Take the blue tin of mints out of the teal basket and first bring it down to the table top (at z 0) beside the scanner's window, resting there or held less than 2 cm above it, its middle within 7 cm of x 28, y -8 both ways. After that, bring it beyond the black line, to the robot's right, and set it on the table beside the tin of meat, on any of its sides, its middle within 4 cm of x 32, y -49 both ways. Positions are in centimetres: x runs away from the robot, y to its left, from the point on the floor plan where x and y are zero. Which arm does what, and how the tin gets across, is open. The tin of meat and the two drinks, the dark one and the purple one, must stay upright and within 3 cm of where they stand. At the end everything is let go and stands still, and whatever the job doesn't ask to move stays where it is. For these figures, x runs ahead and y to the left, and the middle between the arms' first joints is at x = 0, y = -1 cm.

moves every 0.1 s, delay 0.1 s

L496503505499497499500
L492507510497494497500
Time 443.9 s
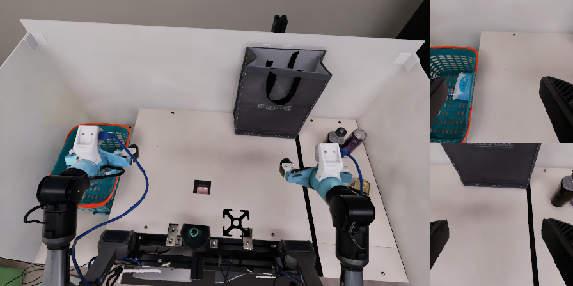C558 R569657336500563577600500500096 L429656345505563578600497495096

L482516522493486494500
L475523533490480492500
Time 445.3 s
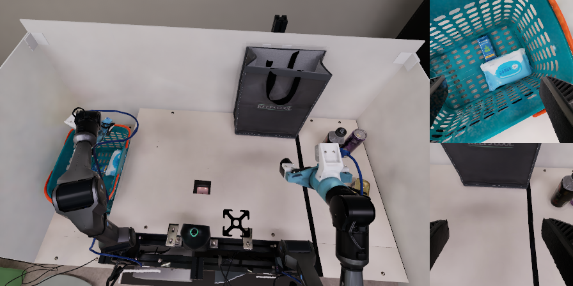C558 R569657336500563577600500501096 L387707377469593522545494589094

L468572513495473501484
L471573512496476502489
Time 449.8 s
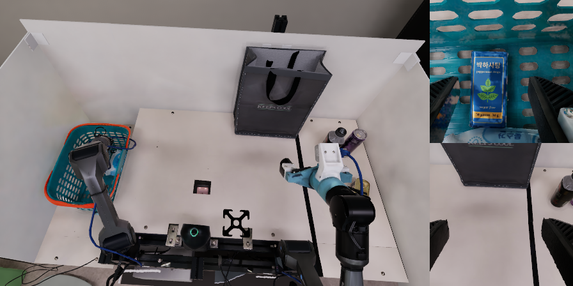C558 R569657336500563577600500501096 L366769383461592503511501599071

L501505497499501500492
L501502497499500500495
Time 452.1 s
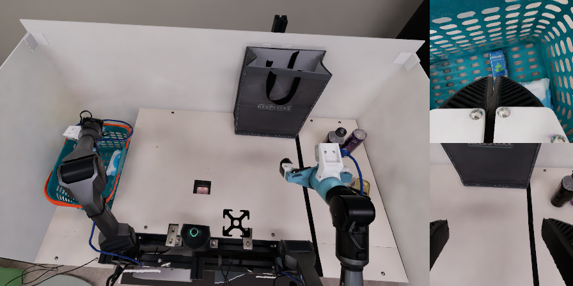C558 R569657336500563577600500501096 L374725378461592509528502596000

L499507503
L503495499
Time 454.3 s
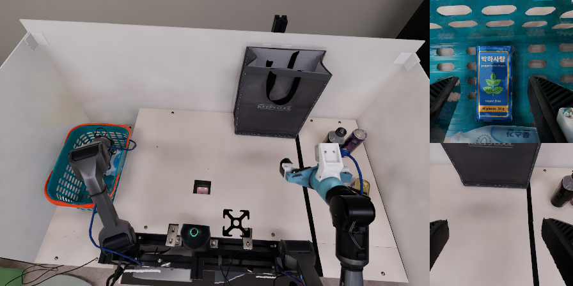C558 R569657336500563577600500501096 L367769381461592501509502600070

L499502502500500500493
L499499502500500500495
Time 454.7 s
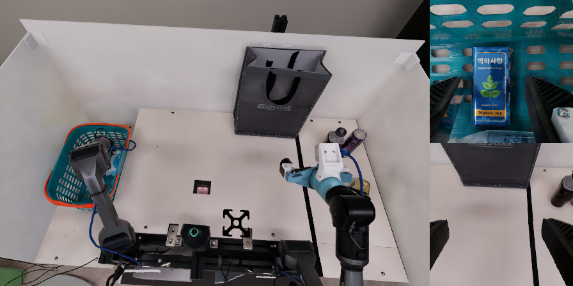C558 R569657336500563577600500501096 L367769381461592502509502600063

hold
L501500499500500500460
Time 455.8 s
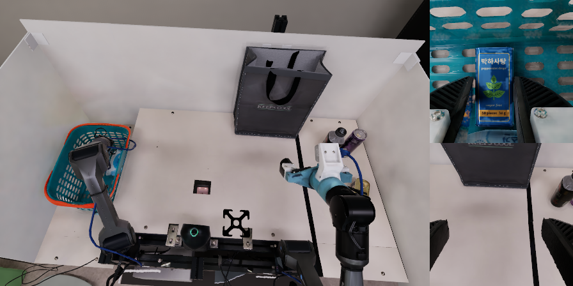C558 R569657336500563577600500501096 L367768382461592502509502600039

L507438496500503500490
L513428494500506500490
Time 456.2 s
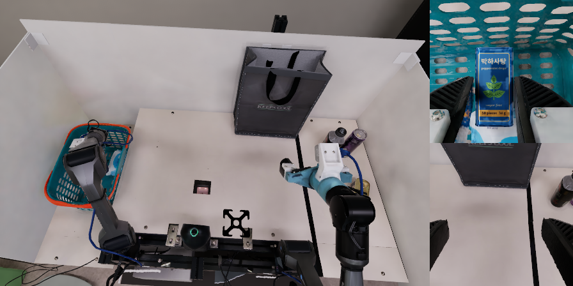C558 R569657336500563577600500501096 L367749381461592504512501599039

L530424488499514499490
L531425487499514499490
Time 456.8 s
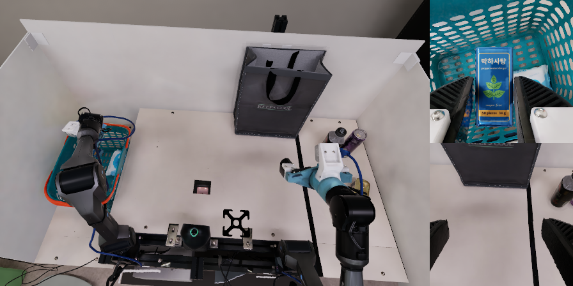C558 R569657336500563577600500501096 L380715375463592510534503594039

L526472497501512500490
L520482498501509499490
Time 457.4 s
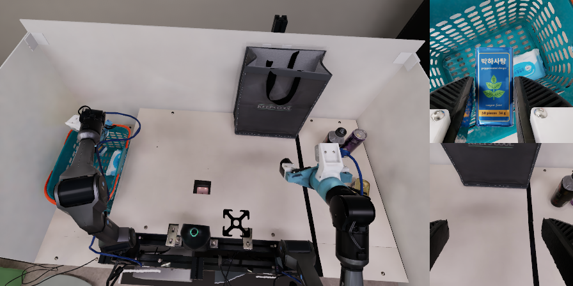C558 R569657336500563577600500501096 L387706373465592515545503589039

L504496500
L504496500
L504496500
L504496500
L504496500
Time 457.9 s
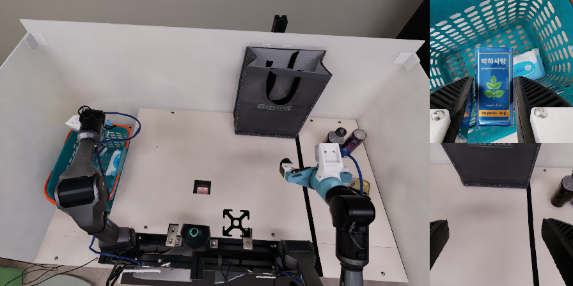C558 R569657336500563577600500501096 L387706373465593515545503589039

L503497500
hold
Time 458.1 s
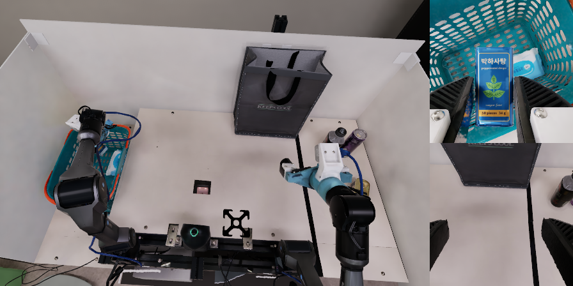C558 R569657336500563577600500501096 L388705373465593516546502589039

hold
hold
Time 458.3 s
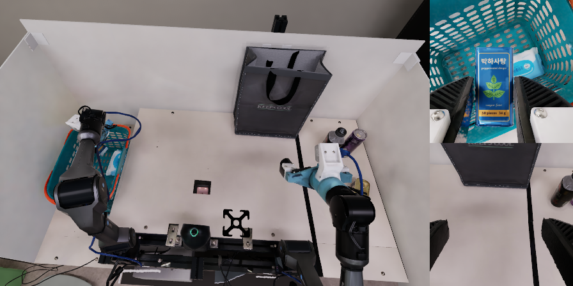C558 R569657336500563577600500501096 L388705373465593516546502589039

L508499499500503500490
L516500499500506500490
L534501496500513500490
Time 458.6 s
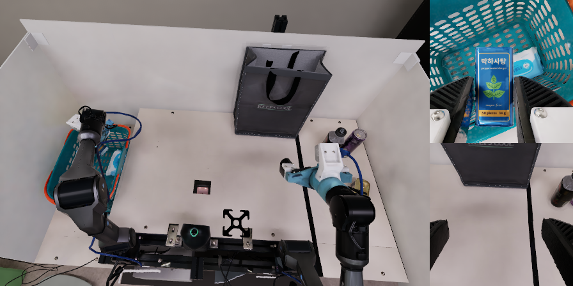C558 R569657336500563577600500501096 L389705373466592516547502588039

L547502494500519500490
L563502493501524500490
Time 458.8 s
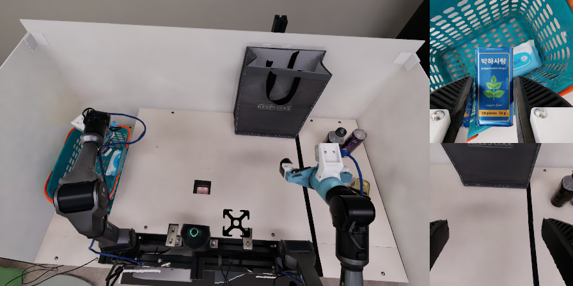C558 R569657336500563577600500501096 L395705372467593518553503584039

L572502493501527500490
L578503493501527500490
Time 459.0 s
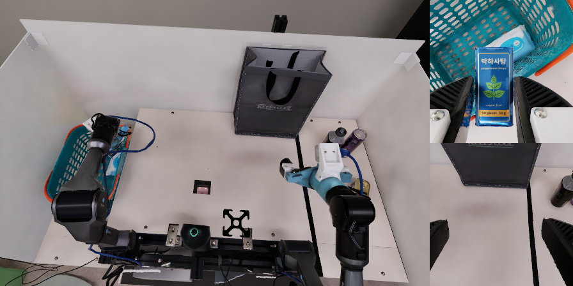C558 R569657336500563577600500501096 L406705369470593522565503576039

L579504492501527500490
L578506492501525500490
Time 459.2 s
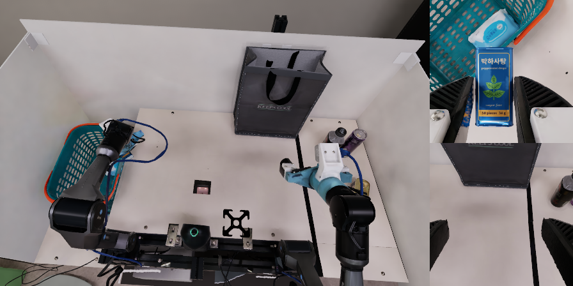C558 R569657336500563577600500501096 L422705367476593528579503561039

L577506492502523500490
L576507492502521500490
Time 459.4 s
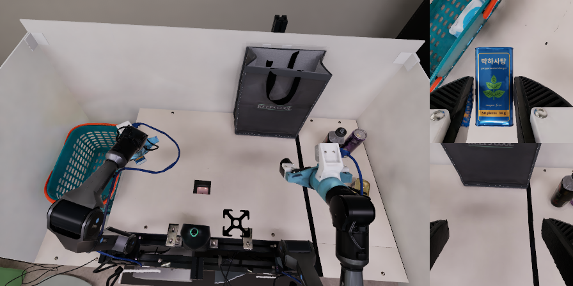C558 R569657336500563577600500501096 L432706365479593530585502552039

L576507492502520500490
L577508493502519501490
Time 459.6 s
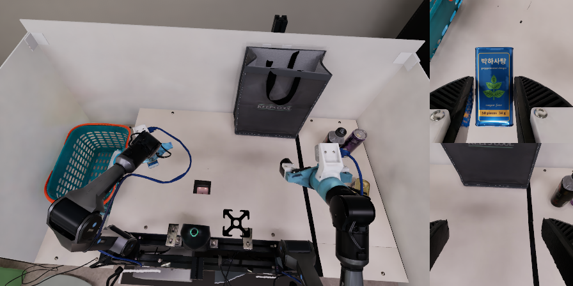C558 R569657336500563577600500501096 L448706362485593534593501538039

L577511493501519501490
L579511495501519501490
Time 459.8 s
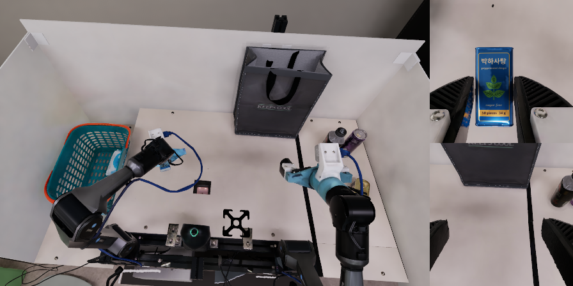C558 R569657336500563577600500501096 L458708360488593535596501530039

L579510495501518501490
L580510495502518500490
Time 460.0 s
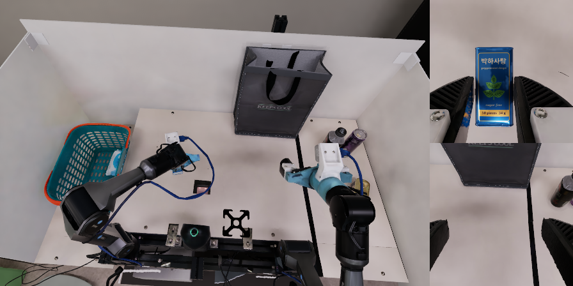C558 R569657336500563577600500501096 L474710357492593536599502516039

L580510495502518500490
L580511495502518500490
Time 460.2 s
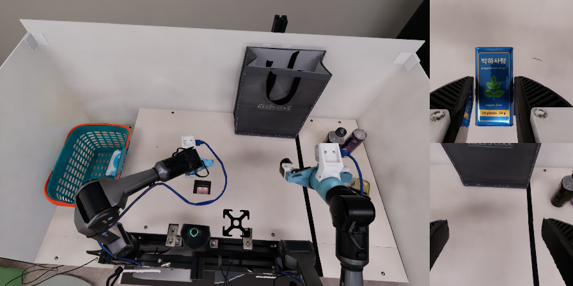C558 R569657336500563577600500501096 L486711355496593537600502505039

L580512495502518500490
L569522496502517500490
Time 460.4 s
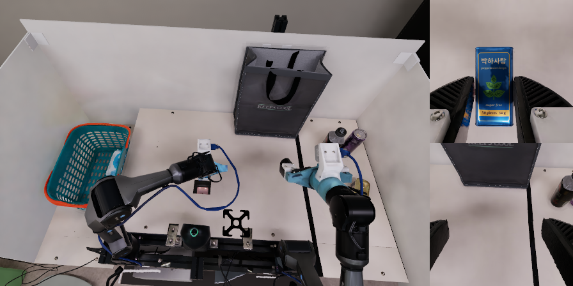C558 R569657336500563577600500501096 L499713353500593537600501496039

L559531497501515501490
L539539499501509501490
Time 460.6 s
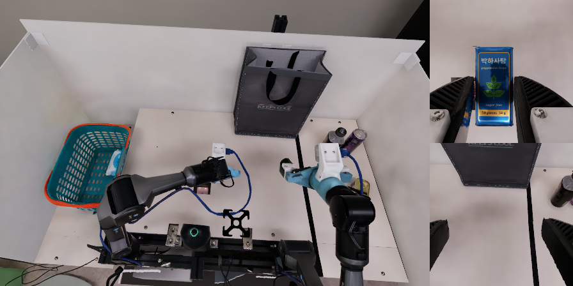C558 R569657336500563577600500501096 L509717351504593537599501487039

L525542502501506501490
L513535504502503500490
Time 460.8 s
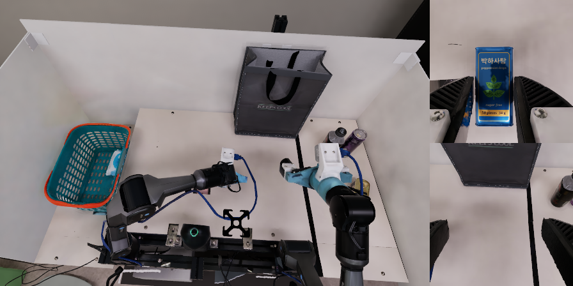C558 R569657336500563577600500501096 L513722350504593537599502484039

L506529504
L502522503
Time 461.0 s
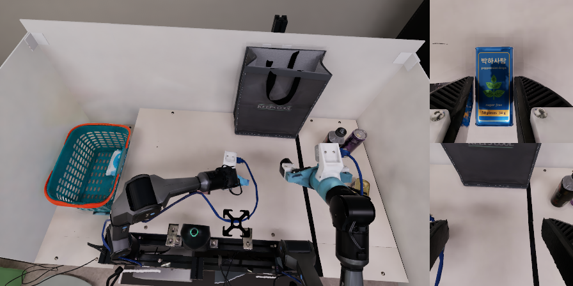C558 R569657336500563577600500501096 L515727350505593537598502482039

L502518503
L501513503
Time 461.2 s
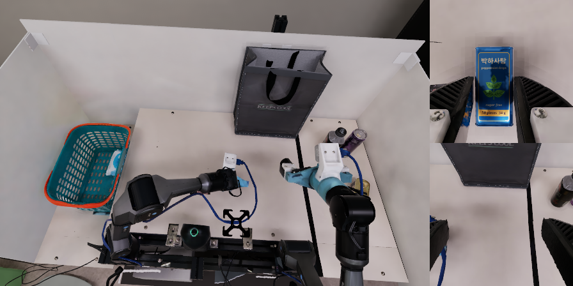C558 R569657336500563577600500501096 L515730350505593537598502482039

L501509503
L500507502
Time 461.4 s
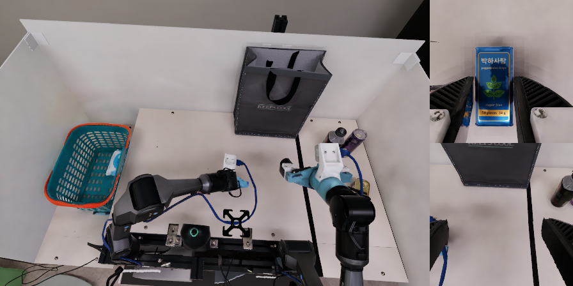C558 R569657336500563577600500501096 L516731350505593537598502482039

L500506502
L500506502
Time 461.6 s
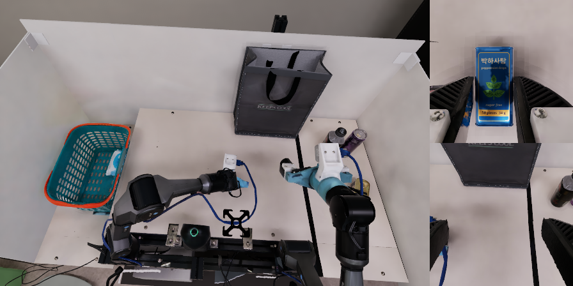C558 R569657336500563577600500501096 L516731350505593537598502482039

L500506502
L500506502
L500506502
L500506502
L500506502
L500505502
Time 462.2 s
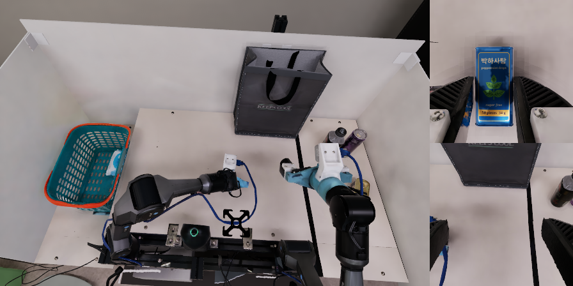C558 R569657336500563577600500501096 L516731351505592538598502482039

L500503501
hold
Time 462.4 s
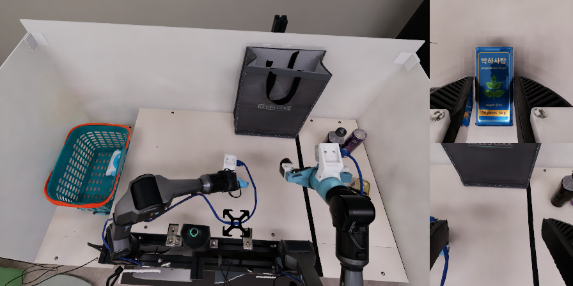C558 R569657336500563577600500501096 L516732351505592538598502482039

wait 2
L500501500500500500526
L500501500500500500526
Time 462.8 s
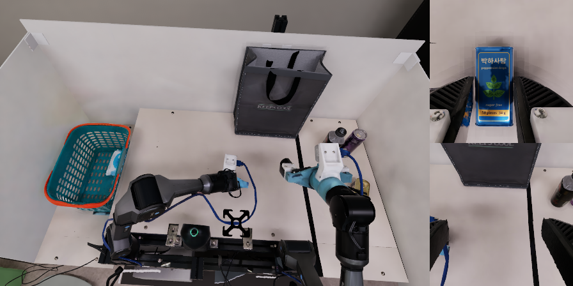C558 R569657336500563577600500501096 L516732351505592538598502482040

L499501500500500500523
L499501500500500500506
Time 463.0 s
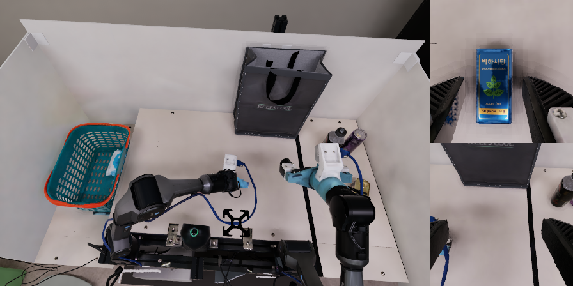C558 R569657336500563577600500501096 L516732351505592538598502482061

hold
hold
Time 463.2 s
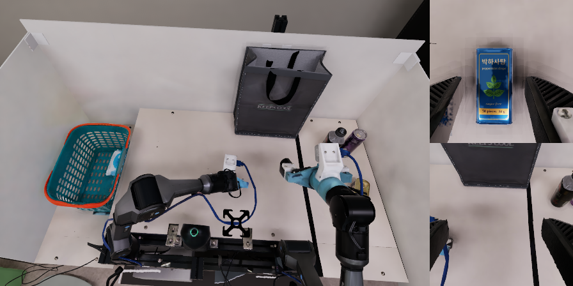C558 R569657336500563577600500501096 L516732351505592538598502482064

hold
R496505505498500501500 L499491498
R492510509497501503500 L499483496
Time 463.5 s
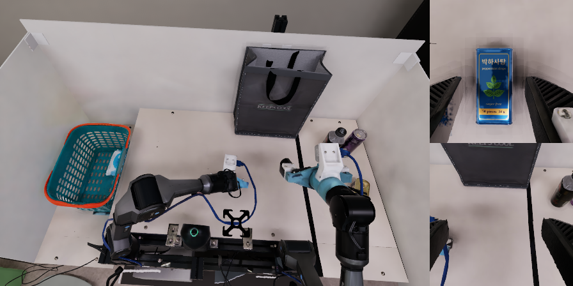C558 R569657336499563577600500501096 L516732351505592538598502482064

R484522520490503505500 L494465492
R478533530485505506500 L489447489
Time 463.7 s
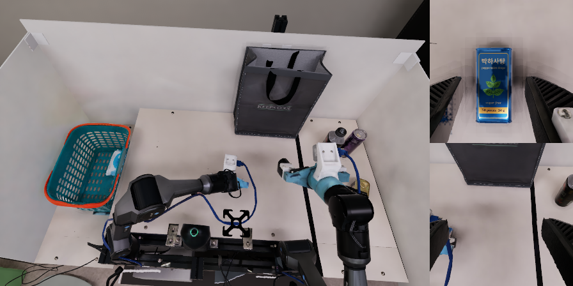C558 R567659337497565576600502501096 L516731351505592539598502481064

R468544537481507507500 L469446490
R460550538480507507500 L451453491
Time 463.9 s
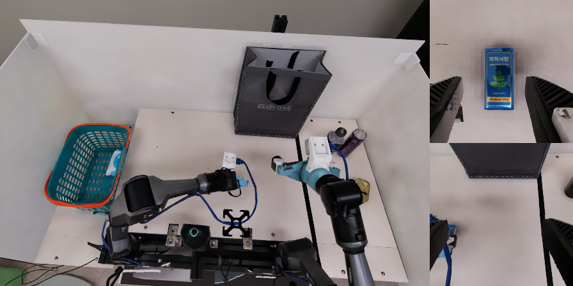C558 R563664342496572569600507499096 L514723349505592539598502481064

R452553533481507504500 L431467493
R448554527483507501500 L418477495499499501500
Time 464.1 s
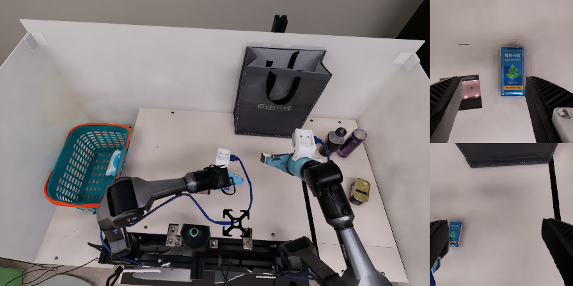C558 R554675349495582558599511493096 L503713348507592540598501480064

R445555519486507498500 L414481496
R444554513489507497500 L415480497500499499500
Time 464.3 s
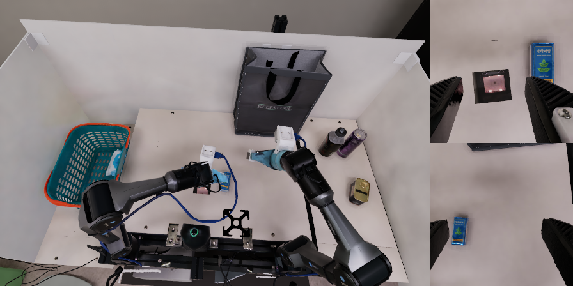C558 R547683352497586550599510490096 L492711348505592540598502481064

R444553505493506495500 L421480497
R444554500494505494500 L425481497
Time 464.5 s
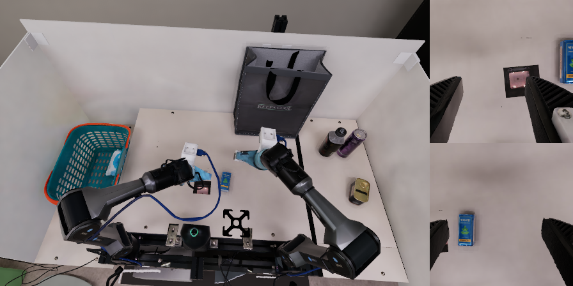C558 R538692353500590544599507486096 L477708349505592540598502483064

R449553496496504493494 L438484497
R453552494497504493494 L448487496500502499500
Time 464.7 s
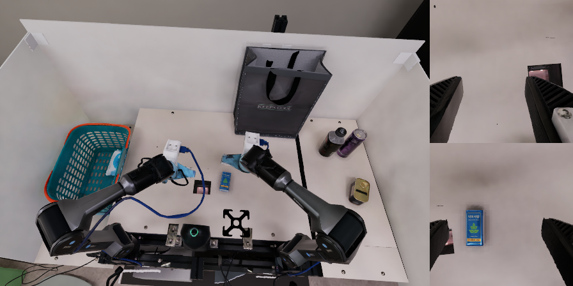C558 R526703353505592539598502482094 L462704350506591540599501483064

R464545496499503495486 L464491495
R473540500501502497489 L475494495
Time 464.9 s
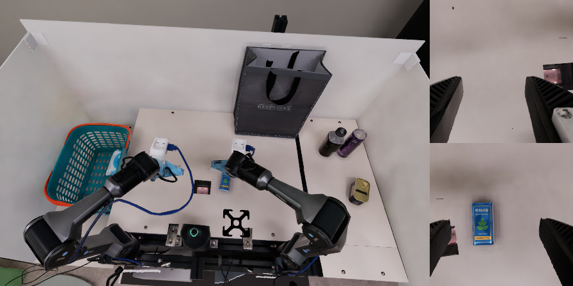C558 R521710352509592538598498481089 L457702350506591541598501483064

R483528503502501499491 L488497495
R491521503 L496499496
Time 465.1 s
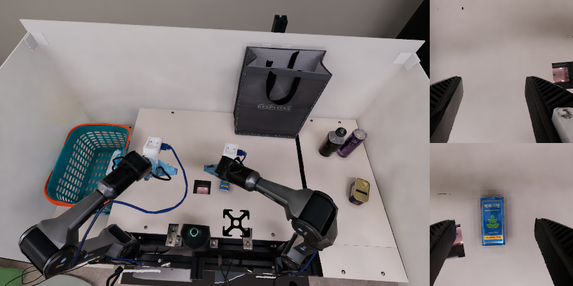C558 R517716352510592538598498480080 L453701350506591541598501482064

R497512502 L499500496
R499507501 L500500496
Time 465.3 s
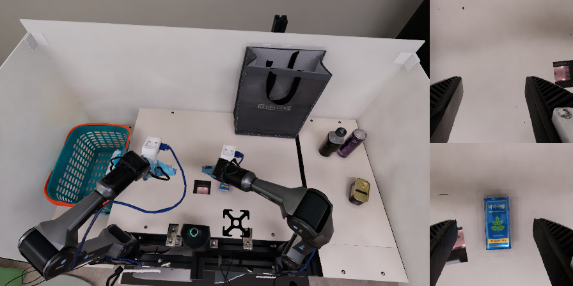C558 R515719352510592538598498479078 L452701349507591541598501481064

R501504501 L500500497
R501503501 L500499497
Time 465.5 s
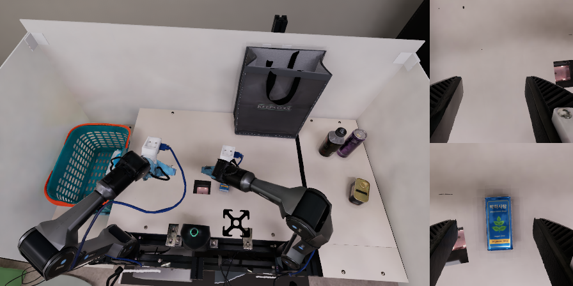C558 R515719352510592538598498479078 L452702349506591540598501481064

R502503501 L500499497
R502503501 L500499497
R502503501 L500499497
R502503501 L500499497
R502504501 L500499497
R502503501 L501499497
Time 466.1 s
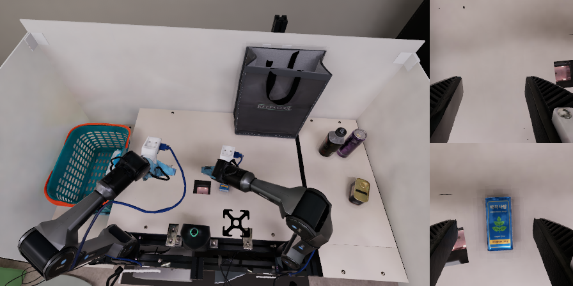C558 R515719352510592539598498480078 L452701349507591540598501481064

R501502500 L501499497
L500499498
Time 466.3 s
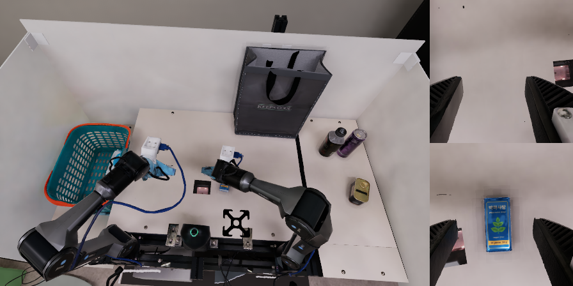C558 R515720352510592539598497480078 L452701349507591540598501481064

hold
hold
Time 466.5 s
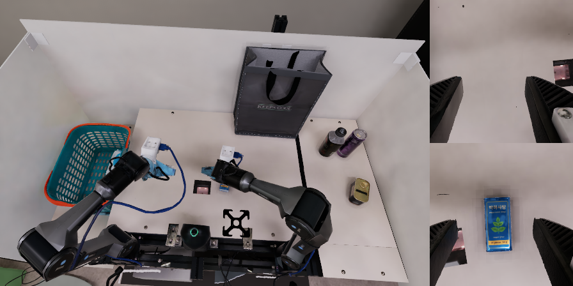C558 R515720352511592539598497480078 L452701349507591540598501481064

hold
R501509500500498500500
R502517499500497500500
R502527500500497500495
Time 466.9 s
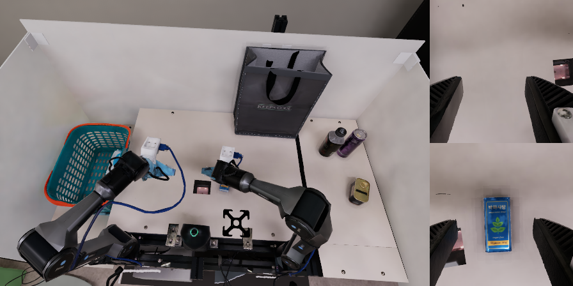C558 R515721352510592539598497481078 L452701349507592540598500481064

R501533501500498500495
R500529502
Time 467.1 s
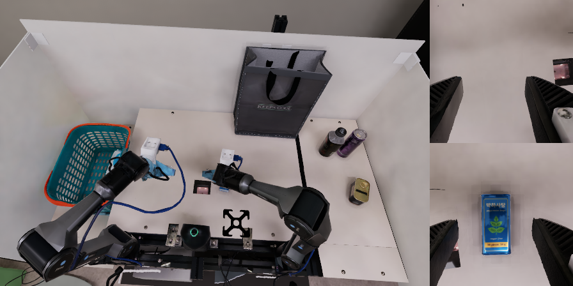C558 R516726352510592539598497483075 L452701349507592539598500481064

R500523503
R500515504
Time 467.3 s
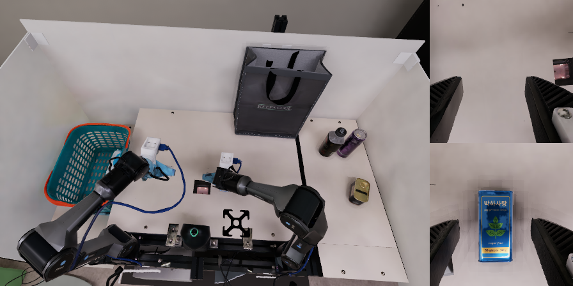C558 R516731351510592539599496484073 L452701349507592539598500481064

R501511504
R502506503500501501491
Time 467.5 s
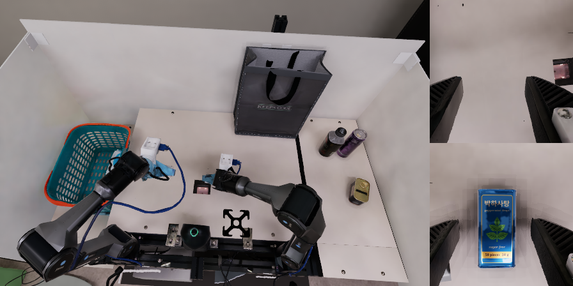C558 R515733352509592539599497484073 L452701349507592539598500481064

R502503503500501500491
R502501502500501500495
